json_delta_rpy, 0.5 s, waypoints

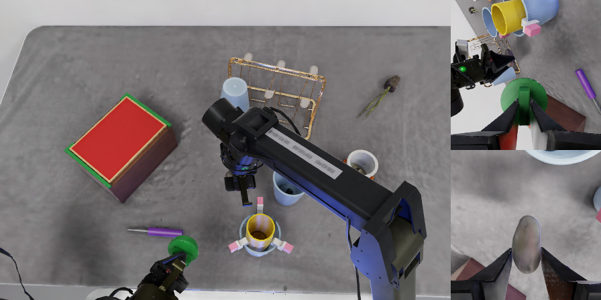R 309 6 116, 8 16 -98, -98 -15 -10, 30. L 111 92 215, 75 -31 -58, -38 51 -77, 11. Camera 1 -6 864, 44 3 -90, 2 -100 -3

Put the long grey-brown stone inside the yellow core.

{"right": {"position": {"x": -22.0, "y": -8.0, "z": 68.9}, "rotation": {"roll": 34.1, "pitch": 4.0, "yaw": -13.8}, "grip": 0.00}, "left": {"position": {"x": -0.2, "y": 0.0, "z": 0.0}, "rotation": {"roll": 0.1, "pitch": 0.1, "yaw": -0.1}, "grip": 0.00}}
